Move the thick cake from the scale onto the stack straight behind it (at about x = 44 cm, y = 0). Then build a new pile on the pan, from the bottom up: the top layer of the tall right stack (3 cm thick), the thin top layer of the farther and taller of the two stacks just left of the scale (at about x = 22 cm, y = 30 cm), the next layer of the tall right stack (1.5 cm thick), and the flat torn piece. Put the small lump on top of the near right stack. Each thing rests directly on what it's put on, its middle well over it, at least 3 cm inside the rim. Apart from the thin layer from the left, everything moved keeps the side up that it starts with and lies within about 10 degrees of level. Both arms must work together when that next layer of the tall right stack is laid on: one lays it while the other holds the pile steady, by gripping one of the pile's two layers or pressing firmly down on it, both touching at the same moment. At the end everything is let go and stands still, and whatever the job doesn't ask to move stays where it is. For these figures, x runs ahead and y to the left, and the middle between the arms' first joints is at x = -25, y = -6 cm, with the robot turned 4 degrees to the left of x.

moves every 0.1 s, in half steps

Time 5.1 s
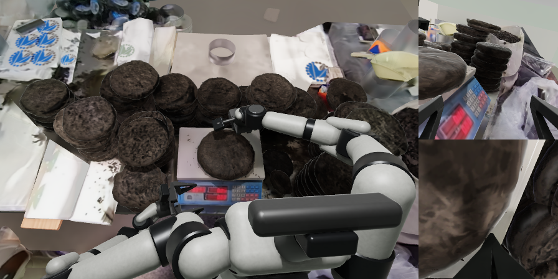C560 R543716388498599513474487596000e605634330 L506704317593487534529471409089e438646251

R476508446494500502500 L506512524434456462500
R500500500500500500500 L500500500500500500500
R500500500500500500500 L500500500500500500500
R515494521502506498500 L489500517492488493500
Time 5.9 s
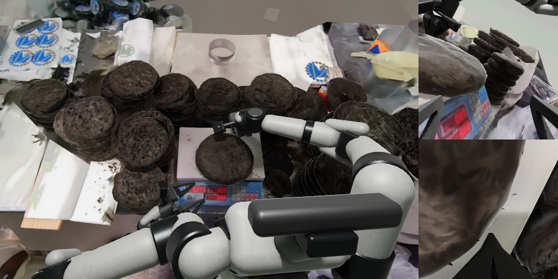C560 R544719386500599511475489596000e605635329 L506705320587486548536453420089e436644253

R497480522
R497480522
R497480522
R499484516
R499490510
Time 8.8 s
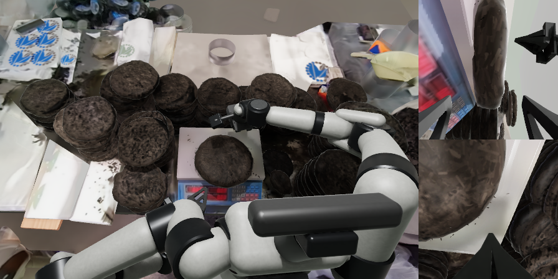C560 R539699381497599511473489596000e609625330 L511715323546507589503400507072e438644253

R506494498 L502498500
R506502494
R506502494
R506502494
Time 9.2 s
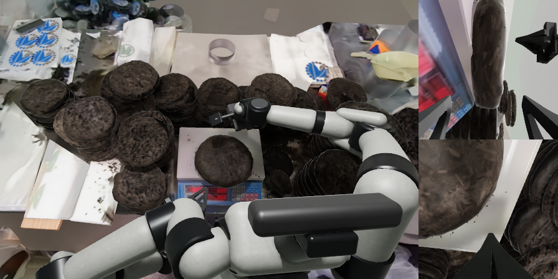C560 R539699381497599511473489596000e609625330 L511715323546507589503400506072e438644253

R506502494
R504502496
hold
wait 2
R516494493498490500514 L510496507
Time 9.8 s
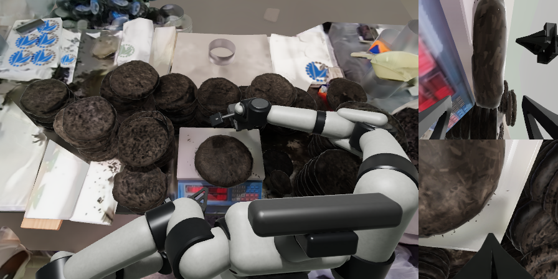C560 R540699380497599510473489596001e611624329 L511715323546507588503400506072e438644253

R531488488496478500508 L521494513
R557490486494460498518 L526496530
R573496481492450495511 L525496542
R584502476492446495521 L525496550e516530505
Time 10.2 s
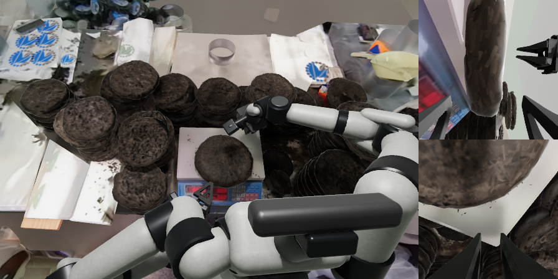C560 R550697375495600503446495584022e620618323 L516714329546507589503400506072e441649251

R584502478492446495515 L521498551e515530511
R582500477492446495522 L523496548
R582500479492446495515 L521494546
R587500484494446496521 L512500525
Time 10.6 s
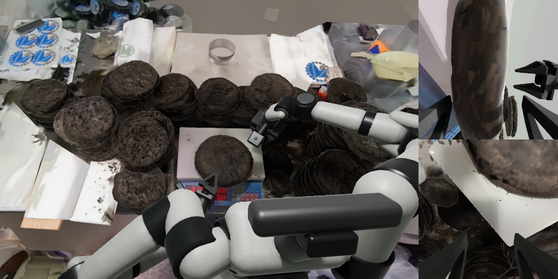C560 R564698369497600494417501555049e628612316 L520714337545506589502400506072e444655252

R587498486494448496514 L503500510
R583500486494448498521 L500504502498500502460
R579504483494446498515 L500504502498500502460
R575522483492446497520 L500500502500500500460e497494514
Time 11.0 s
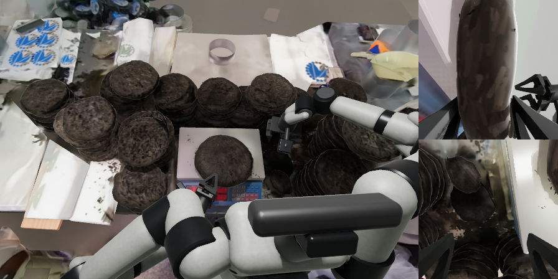C560 R580698365503599490402505518076e631610313 L520715337545508589503400507051e444655252

R573538483492446497513 L500498502500500500460e495492516
R559580484492454499512 L500496504500500500460
R535612482490462499506 L500498502500500500460
R513630483490472501500 L500482498
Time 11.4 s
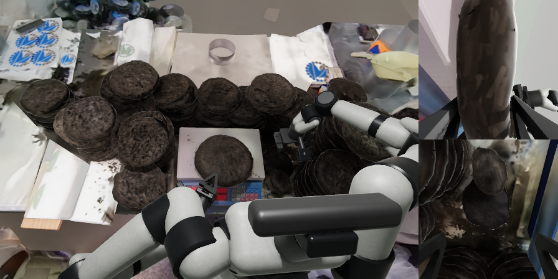C560 R593714364509599488401508489090e630619315 L520715338545508589503400507051e444654254

R501630486492480503500 L500468498
R499622490496488504500 L500458496
R501614490496492502500 L502452498
R501610488496496502500 L504460502506500498490
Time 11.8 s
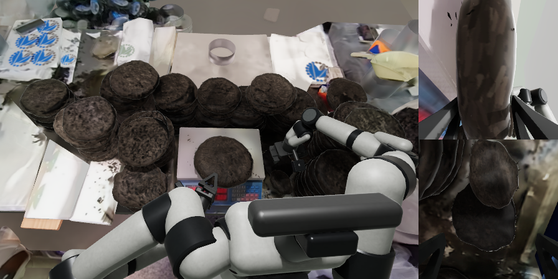C560 R596737364510599488402508481090e625636318 L520711336545512588505401511050e441650255

R499606490 L506470506508500497490e495484522
R495592488 L505476508508500497490e497488522
R495576490 L503472514510500497490
R492542493 L503474516510500497490
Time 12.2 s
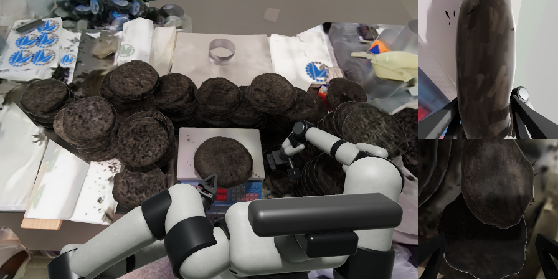C560 R597753363510599487402507481090e618647319 L520710335545512588505401512050e440648258

R490514495 L505476510508500497490
R492502497 L505476510508500497490
R494502500 L505480508506500498490
R496502500 L504488504
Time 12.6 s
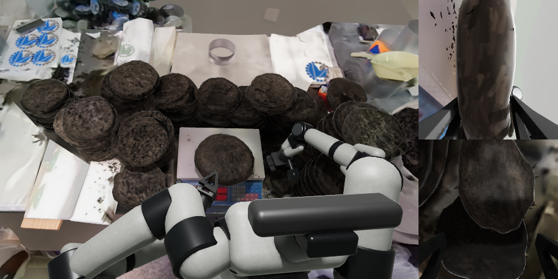C560 R597754363510599486402507481090e618648319 L520708337545509589504400508050e440648258

R492500499 L502496502
hold
hold
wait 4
R505510490498502498500 L505482514
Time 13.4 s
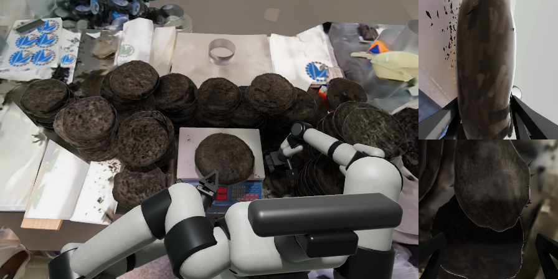C560 R596754363509599486402506481090e617648319 L520707337545509589504400508050e440648258

R507520482496504498500 L512462529
R505516484 L512450565
R503510490 L508448591
R500518500 L497470610502498500490
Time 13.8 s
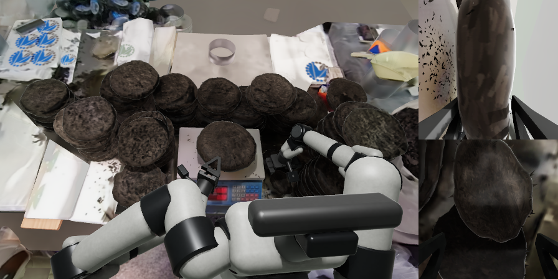C560 R597756361510598485402507482090e616649319 L522700350545509589504400508050e441650262

R500534500 L490482616502496498490
R496546494 L486496615500494500490e523536548
R490550493 L486496615
R493534487 L488490617500496500490
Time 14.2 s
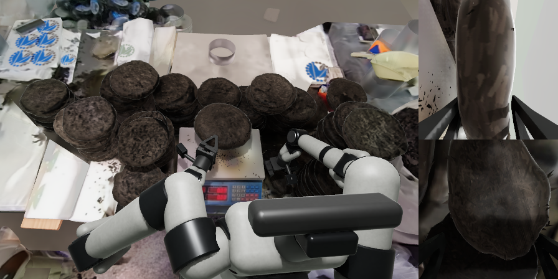C560 R598764361511598484402508482090e611653320 L519701371542510590504401509050e446657271

R493518482 L488484621
R497506486 L486484621502494498490e547550545
R509504491 L486486621e553552548
R506504494 L488488619500494498490
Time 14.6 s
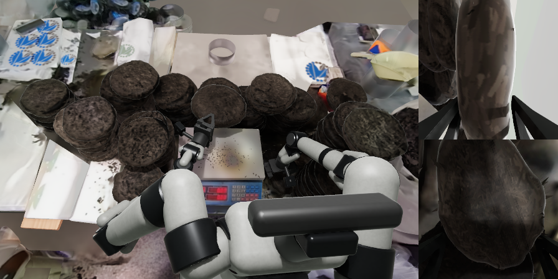C560 R597765359510598485402507482090e611654319 L517700394539510591504400509050e455665281

R502504496 L490492614
R502504496500500500460 L498492622500496498490
R502504496500500500460 L503490631504494498490e583522584
R498504496500500500460 L517500603504496496490e582522568
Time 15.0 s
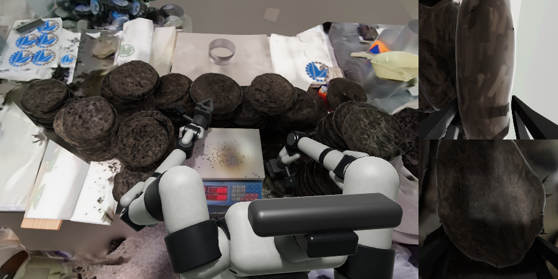C560 R598765359511598485402508482076e612654319 L516704416536511592506401510050e466669295

R498504496500500500460 L528514568502500494490
R498490494500500500460 L522526532500502494490
R498474496500500502460 L503526514
R502464500 L493514508
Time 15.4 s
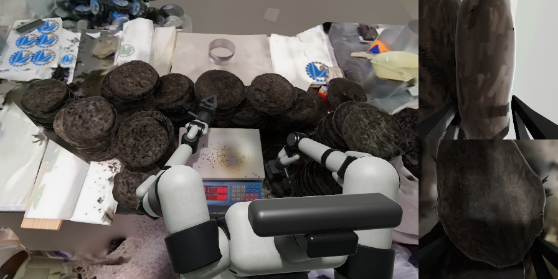C560 R595764357508598484402505482076e614653318 L520708422537508592504400508050e475670302

R514460507 L492508503
R515468513 L493506508486500503490
R509482513 L495506512478500507490
R507490509 L497506512469498510514
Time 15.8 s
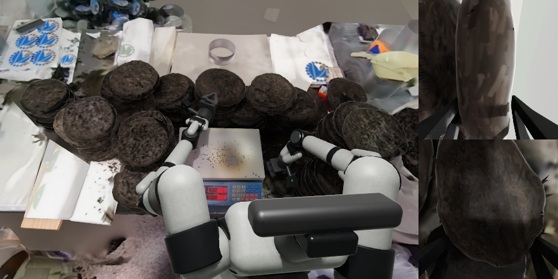C560 R596760358508598485402506483076e617651317 L520706425538514591507401513050e475668304

R506492506 L497514508465498510505e505488516
R506492506 L496522504465498510528
R506492506 L496516504469498508522
R506492506 L485512485480498505512
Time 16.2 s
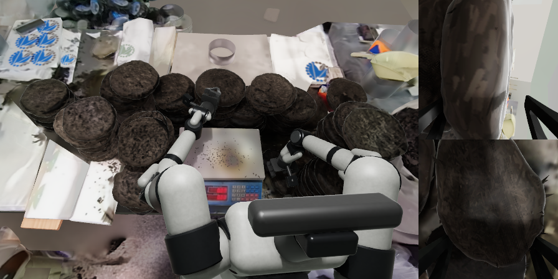C560 R597760358509598485402506482076e617650317 L522705426536532587513405530078e475666307

R506494506 L476516462488498501500
R502498502 L468528440490498501500
L455548427486498503500
L457524425496502498490
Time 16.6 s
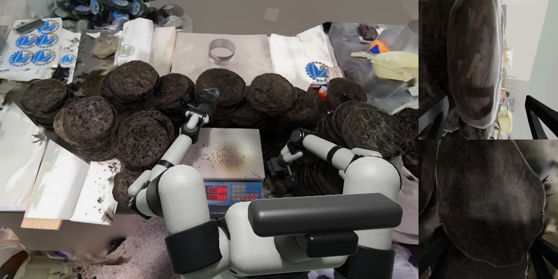C560 R597759358509598485402507482076e617650317 L519700419537529588513404526076e469667300

L461492429509506491490
L462486443513508491487
L463502453509506493492
L476524468
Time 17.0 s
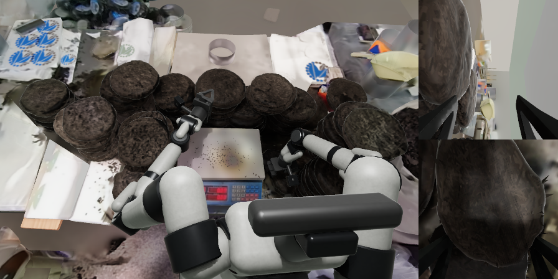C560 R597759358509598485402507482076e617650317 L516689412544511589506401509060e461667291

L483540481488500501500
L483546487486498503500
L485546487486498501500
L485546487486498501500
L483546487486498503500
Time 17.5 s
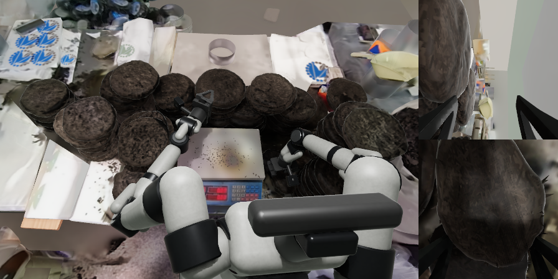C560 R597759358509598485402507482076e617650317 L515690411544511589506401510060e460667290

L487536489490500503500
L490524493494500502500
L496512498
L498506498
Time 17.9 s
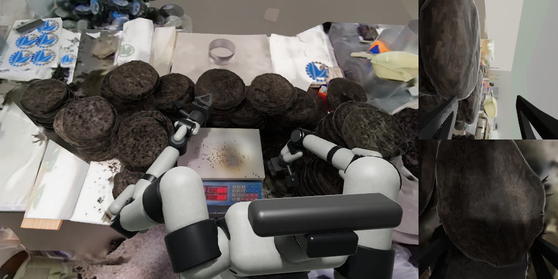C560 R597759358509598485402507482076e617650317 L514693410544514589507401513060e460667290

L498504500
hold
hold
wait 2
R491484513 L479498481504498498500
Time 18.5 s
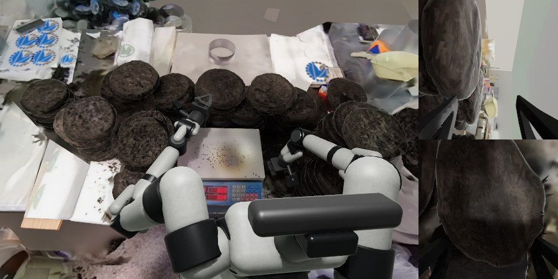C560 R597759358509598484402507482076e617649318 L513693409544515589507401513060e459667288

R480468527 L459498459506496496500
R478434535 L430502431510494495494
R478408535 L418506412514494495494e461502393
R493390522 L406510404514492495493e466498383
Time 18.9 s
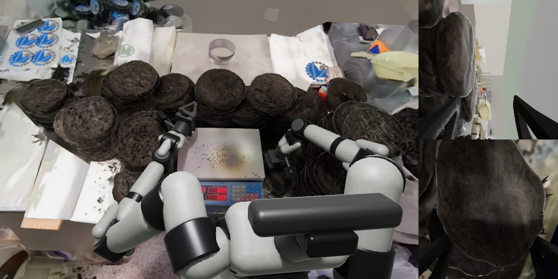C560 R591746362508598484402505482076e619642319 L497691397539504592503400503053e452666273

R513384513 L417518396511494493500
R518380507 L423520395507496492495
R513380509 L417516398506496496500e491484393
R509378511502496498490 L421518398502498498500e515500391
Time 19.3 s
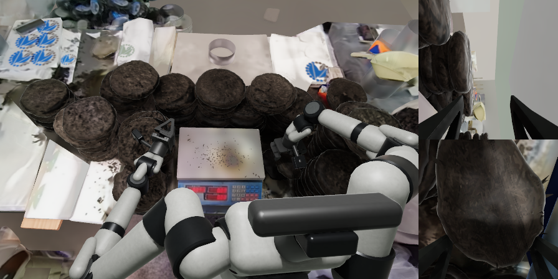C560 R592723362509598484402506481076e626626318 L478691378536496593501400496048e448662252

R509380509502492498490 L423528397498496496500
R512382505502490498490 L423530399494496496500
R516382499502488498490 L416524404492494497500e570530414
R543406481502484498490 L406526406492490497500e573532431
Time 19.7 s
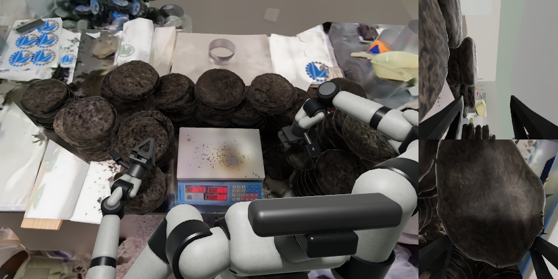C560 R594700362510598485404506472076e630612315 L461694359534498594500400498048e456665234

R569430464502480498490 L406528406492492499500
R588464448500480498490 L408528412490492501500
R594484442500482498490 L413528416490494501500e532506474
R591496434498482500490 L445556454484492503500
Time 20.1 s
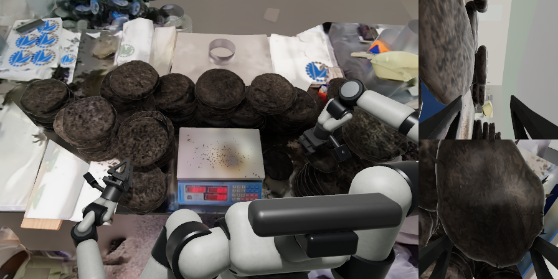C560 R610692353513599489410507458076e638606304 L443701342530507595502400507048e463666227

R591502430496482500490 L473584490476490506500
R572520445496488498490 L503580514478496507500
R555538456494492498490e512494469 L503564522484496507500e516536533
R528548476e503506490 L503530520492498505500e528540530
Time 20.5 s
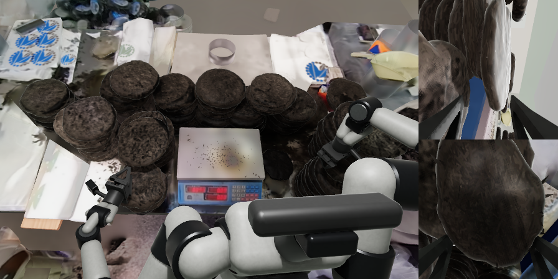C560 R623696343515598487414507449076e644606294 L442716343526523594506403522048e464669230

R508542497 L503504512
R507536516 L500498506
R505542508 L500498504e527526516
R498530500 Le527526516
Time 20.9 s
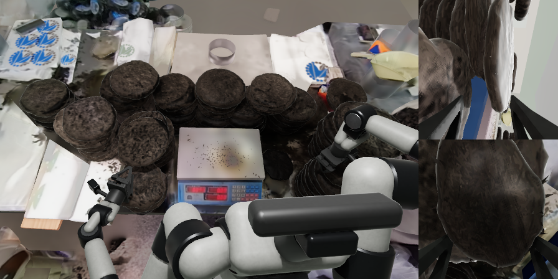C560 R625702344516598488414507449076e644609295 L442716343526524593506403523048e467673232

R496512504 L498496504
R497502508
R497500508
R497500508504500500514
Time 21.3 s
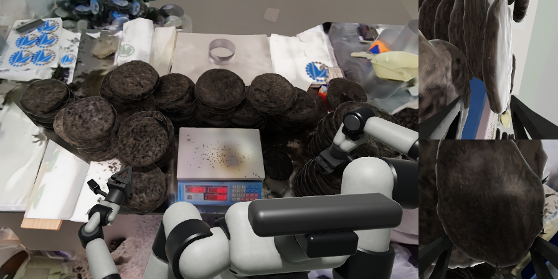C560 R624704343515598487414506449076e644610295 L442716343525523594506403522048e469674232

R497500508504500500512
R500500504502500500511
hold
hold
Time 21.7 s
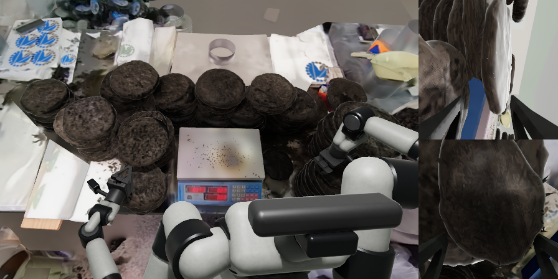C560 R624704344515598488414507449086e644610295 L442716344525522594506403522048e469675233

hold
hold
R498480500
R498460498
R498436498500500500495 Le523520518
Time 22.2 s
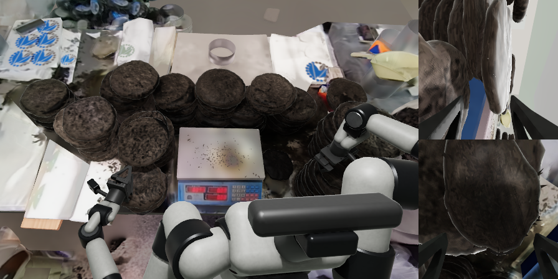C560 R623700345514598489414507449085e644607294 L442716343526523594506403522048e470675233

R500424494498500498495 Le531528522
R500410502500500498460 L500498504
R499400510500500498462
R499416510500500500460 Le526522524
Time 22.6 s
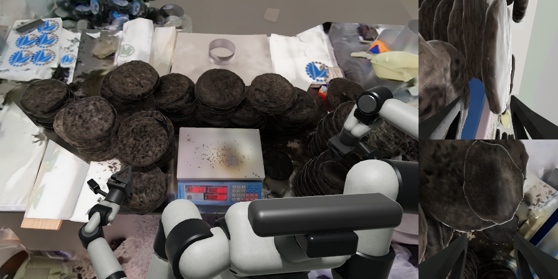C560 R623682346515598490414508449039e644599292 L442716343525523594506403522048e473678235

R500438506500500500475e488466495 Le534528528
R500472494496500500490e490478497
R504488500
R500496504
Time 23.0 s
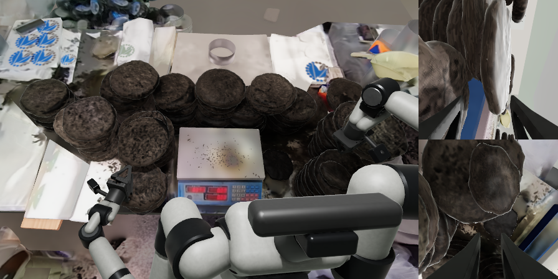C560 R623677346515598489414507449020e642595291 L442716344525522594506403522048e476680237

hold
hold
hold
hold
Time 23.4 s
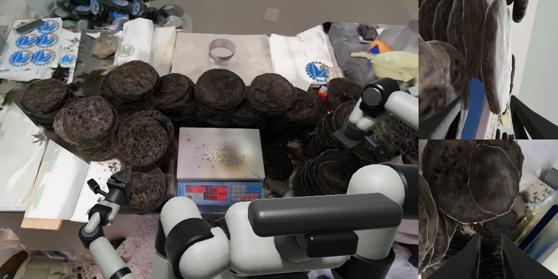C560 R623677346515598489414507449020e642595291 L442716344525523594506403522048e477681238

hold
hold
R497502508502500500500e500502502
R490504531510502503500e499506508
R476504567524504508500e501514514
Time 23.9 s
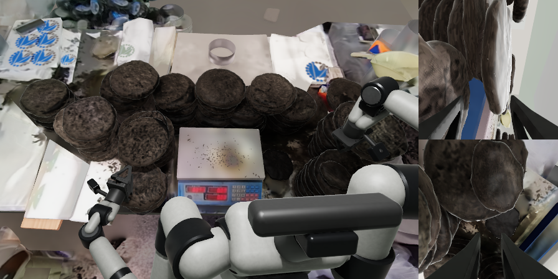C560 R622676350514599493414509450020e642597293 L442716344525523594506403522048e477681238

R463500602535506512500e503522520
R458502621541512517500e502534526
R453498639547520519500e502542530
R458480656553530522500e502550532
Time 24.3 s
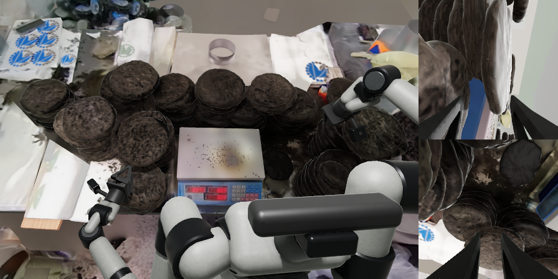C560 R614673378505597526408514464020e642603298 L442716344525523594506403522048e477681238

R467464662554540526500e500556532
R489452658552552530500e500562528
R516448643546564533500e498568526
R548448623540574537500e497574520
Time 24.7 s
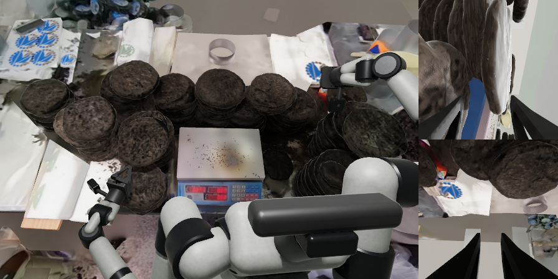C560 R615658411503580560400499507020e642614303 L442716344525523594506403522048e477681238

R580458596529582542500e495576514
R606480561517586547500e493578508
R626504528505588550500e492576501
R629528495494586554500e490574495
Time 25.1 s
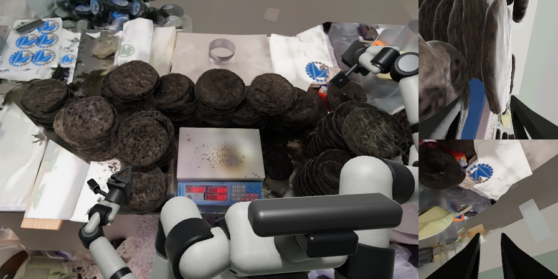C560 R639651423517575564428465560020e641629305 L442716344525523594506403522048e477681238

R623550466488582555500e491572489
R608566447482574557500e491566485
R589578434478564555500e489560483
R567574430481554551500e491552481
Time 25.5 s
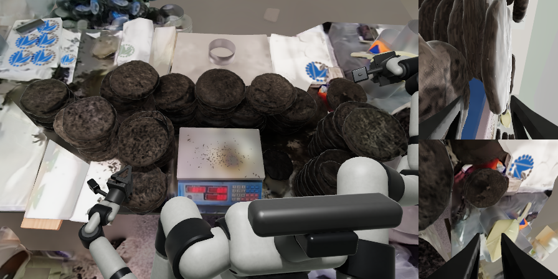C560 R661660413515587547483455588020e639640302 L442716344525523594506403522048e477681238

R544564437483542543500e491542481
R527552450486530533500e493530487
R512534469491516521500e495518492
R501516486495506510500e498508496
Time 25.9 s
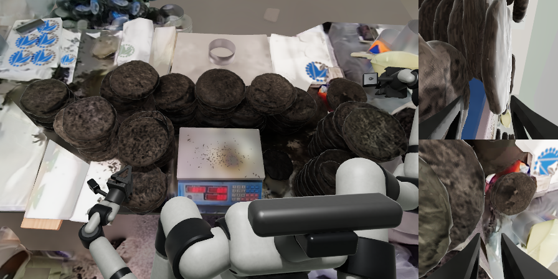C560 R667668404505592539507461592020e638646300 L442716344525523594506403522048e477681238

R498506496
R496504498
R496504498
R496504498
R496504498
